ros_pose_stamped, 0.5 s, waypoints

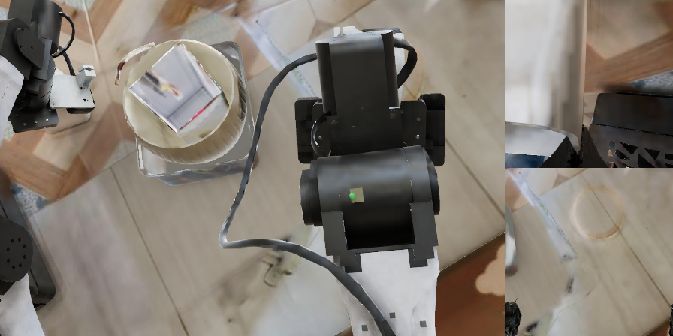R 374 -193 297, 56 -1 -83, 0 -100 1, 93. L 459 353 124, -2 59 -81, -92 -32 -21, 3. Camera 146 -198 861, 28 21 -93, 6 -98 -20
right_pose: {position: {x: 0.3743, y: -0.1933, z: 0.2966}, orientation: {x: 0.956, y: 0.000, z: 0.293, w: 0.003}}
right_gripper: {position: 0.0931}
left_pose: {position: {x: 0.4587, y: 0.3532, z: 0.1241}, orientation: {x: -0.792, y: 0.526, z: 0.182, w: 0.251}}
left_gripper: {position: 0.0029}

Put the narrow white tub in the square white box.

right_pose: {position: {x: 0.3743, y: -0.1933, z: 0.2966}, orientation: {x: 0.956, y: 0.001, z: 0.294, w: 0.004}}
right_gripper: {position: 0.0940}
left_pose: {position: {x: 0.4498, y: 0.3164, z: 0.2554}, orientation: {x: -0.677, y: 0.638, z: 0.100, w: 0.353}}
left_gripper: {position: 0.0000}
